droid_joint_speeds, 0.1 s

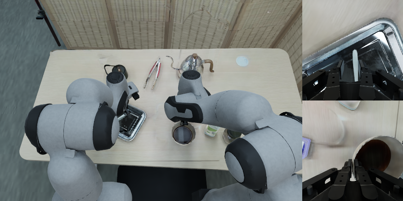R joints 9 3 12 -146 5 136 61, 371 -94 95, -22 -1 -97, -97 -1 22, 5. L joints 3 13 -7 -146 5 158 2, 456 211 45, 0 1 -100, -82 -57 -1, 30. Camera -32 53 1140, 45 1 -89, 2 -100 0

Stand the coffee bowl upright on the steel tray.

[0.00, 0.00, 0.00, 0.00, 0.00, 0.00, 0.00, 0.99, -0.01, -0.01, 0.01, -0.01, 0.00, 0.00, 0.01, 0.65]
